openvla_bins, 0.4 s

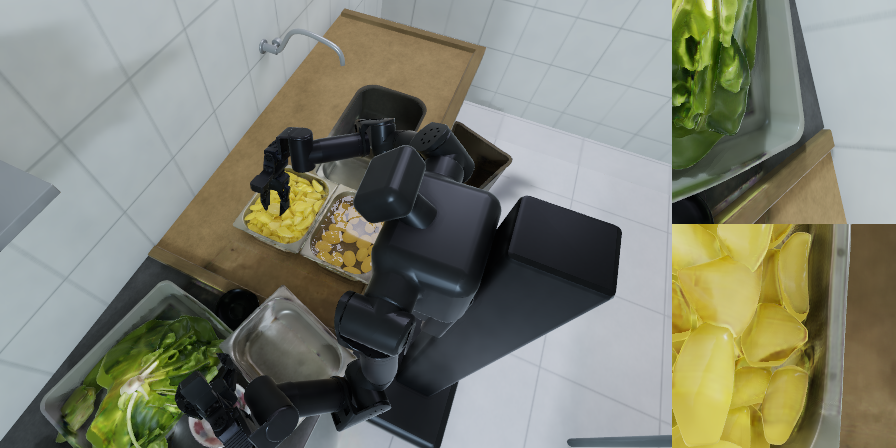R -222 -51 1385, -13 72 68, -92 -35 20, 52. L -351 370 987, -55 -25 80, 75 -57 34, 103. Camera 1281, 0 -50 -86

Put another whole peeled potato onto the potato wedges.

129 125 124 128 128 128 177 128 128 128 128 128 128 255
